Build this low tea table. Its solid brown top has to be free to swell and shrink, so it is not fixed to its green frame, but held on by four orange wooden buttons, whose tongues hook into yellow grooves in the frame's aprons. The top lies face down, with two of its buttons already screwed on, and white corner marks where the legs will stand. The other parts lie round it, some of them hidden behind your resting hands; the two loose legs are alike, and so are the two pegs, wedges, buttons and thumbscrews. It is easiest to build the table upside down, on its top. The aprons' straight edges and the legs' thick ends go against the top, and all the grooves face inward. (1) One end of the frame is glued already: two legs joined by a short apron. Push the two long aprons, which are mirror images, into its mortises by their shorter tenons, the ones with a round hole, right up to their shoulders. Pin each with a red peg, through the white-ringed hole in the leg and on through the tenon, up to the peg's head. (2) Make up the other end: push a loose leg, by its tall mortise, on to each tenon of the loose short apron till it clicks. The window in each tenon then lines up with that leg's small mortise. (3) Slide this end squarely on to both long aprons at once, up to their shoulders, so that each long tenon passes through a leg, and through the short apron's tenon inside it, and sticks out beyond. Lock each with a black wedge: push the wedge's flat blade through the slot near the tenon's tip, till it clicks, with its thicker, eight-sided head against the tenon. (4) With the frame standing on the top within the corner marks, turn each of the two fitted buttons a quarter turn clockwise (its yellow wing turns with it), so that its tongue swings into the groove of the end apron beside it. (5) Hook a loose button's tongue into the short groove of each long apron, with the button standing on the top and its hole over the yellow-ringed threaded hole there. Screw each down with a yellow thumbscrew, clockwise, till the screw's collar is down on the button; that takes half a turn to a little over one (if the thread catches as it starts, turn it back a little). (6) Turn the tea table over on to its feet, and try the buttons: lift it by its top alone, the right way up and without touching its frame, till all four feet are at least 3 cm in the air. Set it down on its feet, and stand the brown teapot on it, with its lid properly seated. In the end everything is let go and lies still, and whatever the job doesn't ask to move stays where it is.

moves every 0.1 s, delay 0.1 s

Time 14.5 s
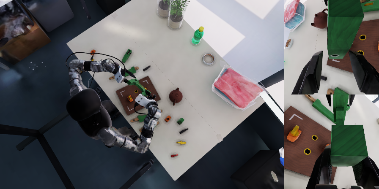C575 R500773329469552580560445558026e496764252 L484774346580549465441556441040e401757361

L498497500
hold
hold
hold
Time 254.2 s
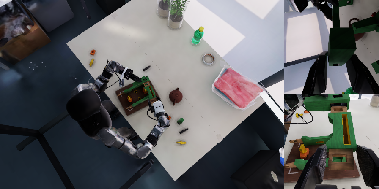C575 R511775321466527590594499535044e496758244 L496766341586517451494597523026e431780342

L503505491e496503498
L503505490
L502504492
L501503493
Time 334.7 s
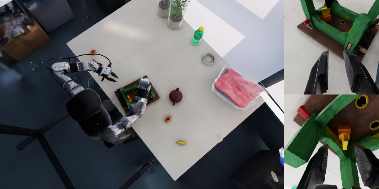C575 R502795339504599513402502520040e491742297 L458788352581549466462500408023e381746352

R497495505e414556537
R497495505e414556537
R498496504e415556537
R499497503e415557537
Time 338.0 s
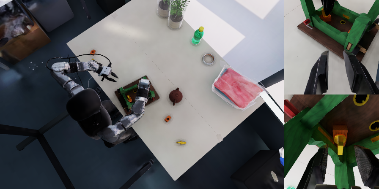C575 R500800341503599516402500518040e491742297 L458788352581549466462500408023e381746352

R501502500500501500460
R502502500500501500460
R501501499499501500475
R501501500500501500494
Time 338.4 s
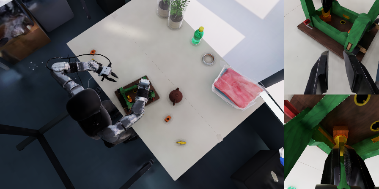C575 R501800341503599516402500518007e491742297 L458788352581549466462500408023e381746352

R501501500500500499494
R500500500500500500494
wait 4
R501500500500507500494
R500500500500514500494
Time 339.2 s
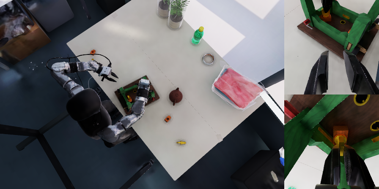C575 R501800341503599516402500519007e491742297 L458788352581549466462500408023e381746352

R500500500500519500494
R500500500500521500494
R500500501500521500494
R500500501500521500494
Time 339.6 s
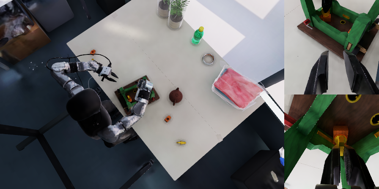C575 R501800341507599515408500540007e491745296 L458788352581549466462500408023e381746352

R500500501500521500494
R500500501500521500494
R500500501500521500494
R499500501500521500494
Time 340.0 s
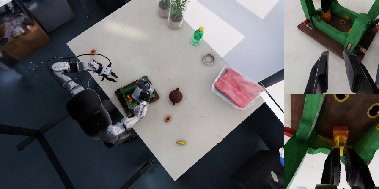C575 R501800341510599512421501561007e492750295 L458788352581549466462500408023e381746352

R499500500500521500494
R499500501501521500494e503505495
R499500501501520500494e503503496
R499500501501520500494
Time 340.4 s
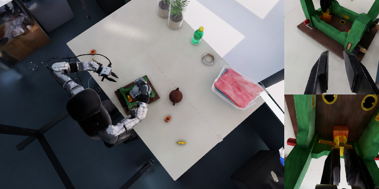C575 R501800341514599509439501579007e492753293 L458788352581549466462500408023e381746352

R499500501500513501494
R499500501500506501494
hold
hold
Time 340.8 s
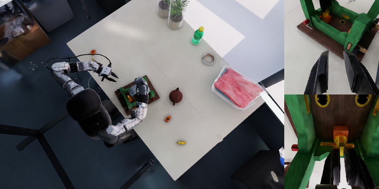C575 R501800341515599507451501587007e492754293 L458788352581549466462500408023e381746352

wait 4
R498500501501500500537
R498500501501500500537
R498499502501499500528
R500498502501500500508
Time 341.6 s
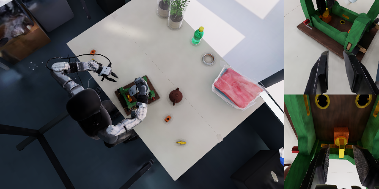C575 R501801340515599507452501588039e492754292 L458788352581549466462500408023e381746352

R500498501
R500498501
R500498501
R498488500
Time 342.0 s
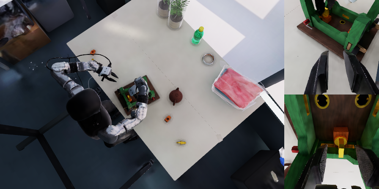C575 R501801341515599507451501587043e492754292 L458788352581549466462500408023e381746352

R497477499
R498476486500501502500
R500481473500503504500
R501493463498503505500
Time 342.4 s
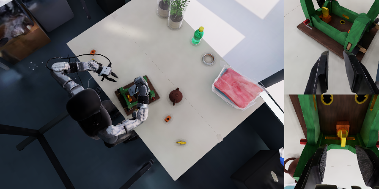C575 R502794338516598507454501589043e495752289 L458788352581549466462500408023e381746352

R497501462498502506500
R497513475498501505500
R498521488499500503500
R498517498e501499498
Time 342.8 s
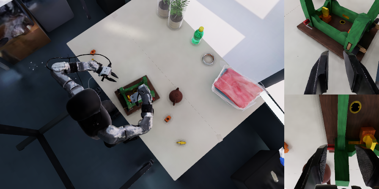C575 R504795326511599504457501590043e501750278 L458788352581549466462500408023e381746352

R502509498e502495499
R501504498
R498503499
hold
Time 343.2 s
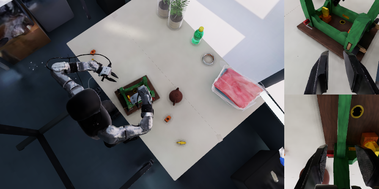C575 R504798326512599504456501590043e501750278 L458788352581549466462500408023e381746352

hold
hold
R500506501
R501512501501501501500
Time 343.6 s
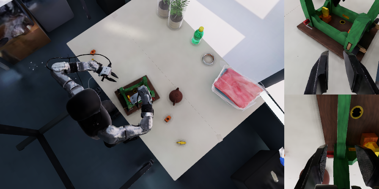C575 R503798326511599505456501590043e501750278 L458788352581549466462500408023e381746352

R502511501
R502511500e500495502
R501510501e500493503
R501511499
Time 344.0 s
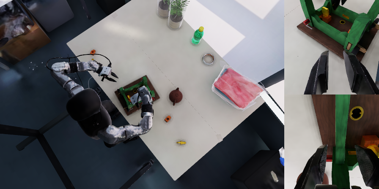C575 R503801326510599506456499590043e501750278 L458788352581549466462500408023e381746352

R501511499
R501509501
R502509500
R503509500
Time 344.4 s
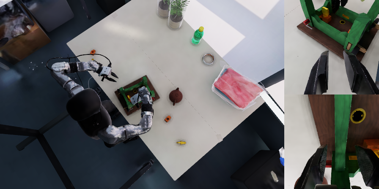C575 R503804326509599506457499590043e501750279 L458788352581549466462500408023e381746352

R502507499
R501504499
R501502499e500496502
R501502499e500496502
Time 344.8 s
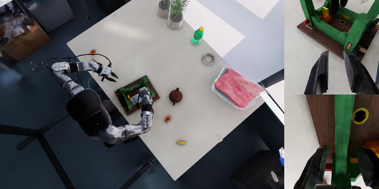C575 R504806326510599506457499590043e501750279 L458788352581549466462500408023e381746352

hold
hold
hold
R500500500500500500460
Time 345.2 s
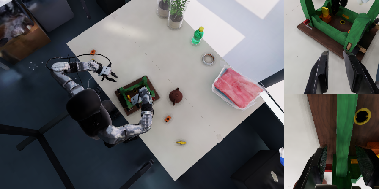C575 R504806326510599505456500590043e501749279 L458788352581549466462500408023e381746352

R500500500500500500460
R500500500500500500471
R501500501500500500487
R501500500500500499487
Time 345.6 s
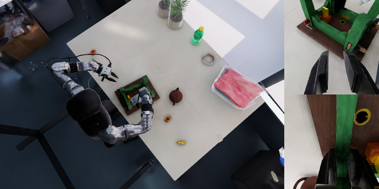C575 R504807326510599505456500590014e501749279 L458788352581549466462500408023e381746352

R500500500500500499487
hold
hold
hold
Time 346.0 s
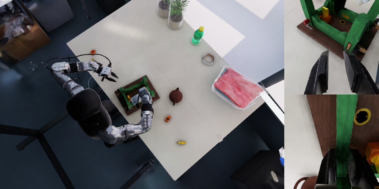C575 R504807326510599505457500590014e501749279 L458788352581549466462500408023e381746352

hold
R500500501500499500490
R500500501500498500490
R500500502500497500490
R499500502500496500490
R500500502500496500490
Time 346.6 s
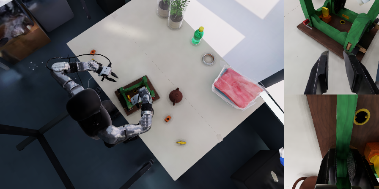C575 R504807327510599506455500589014e501749280 L458788352581549466462500408023e381746352

R500500502500496500490
hold
hold
hold
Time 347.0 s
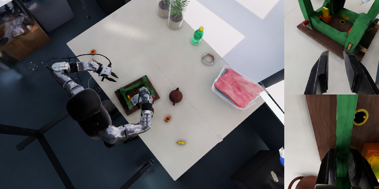C575 R503807327509599507452499588014e501749280 L458788352581549466462500408023e381746352

hold
hold
R500500499499499500490
hold
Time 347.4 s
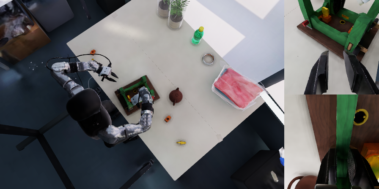C575 R503807327509599506451499587014e500749280 L458788352581549466462500408023e381746352

hold
hold
hold
R500500499500500500514
R500500500500500500510
